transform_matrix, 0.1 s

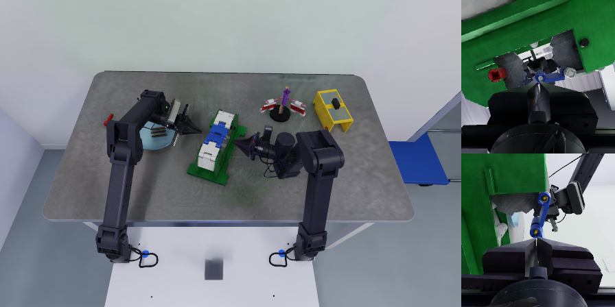R 379 -77 118, 34 94 0, 4 -2 100, 0. L 424 61 121, -25 -94 -23, 88 -32 34, 0. Camera -166 -34 928, 52 -2 -85, -1 -100 2
right matrix: -0.941 0.045 0.337 0.379 0.336 -0.017 0.942 -0.077 0.048 0.999 0.001 0.118; gripper: 0.000
left matrix: 0.393 0.884 -0.253 0.424 0.117 -0.321 -0.940 0.061 -0.912 0.340 -0.230 0.121; gripper: 0.000

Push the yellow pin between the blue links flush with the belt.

right matrix: -0.941 0.043 0.337 0.383 0.336 -0.017 0.942 -0.065 0.046 0.999 0.001 0.118
left matrix: 0.390 0.885 -0.253 0.428 0.121 -0.321 -0.939 0.048 -0.913 0.336 -0.232 0.120
